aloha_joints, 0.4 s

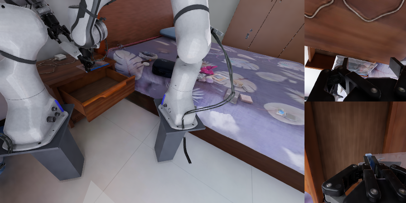R joints 57 27 -4 -123 -8 160 106, 372 180 410, 16 9 -98, 70 69 18, 12. L joints 27 28 -19 -103 -15 113 131, 586 327 505, -19 -41 -89, 91 -42 0, 88. Camera -445 -26 814, 73 -24 -64, -22 -97 11
[0.471, 0.491, -0.327, -1.790, -0.254, 1.978, 2.280, 0.99, 0.990, 0.475, -0.064, -2.147, -0.146, 2.791, 1.841, 0.14]

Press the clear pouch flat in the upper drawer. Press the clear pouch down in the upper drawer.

[0.493, 0.451, -0.328, -1.795, -0.265, 1.918, 2.293, 1.00, 1.059, 0.384, -0.122, -2.387, -0.205, 2.957, 1.921, 0.00]
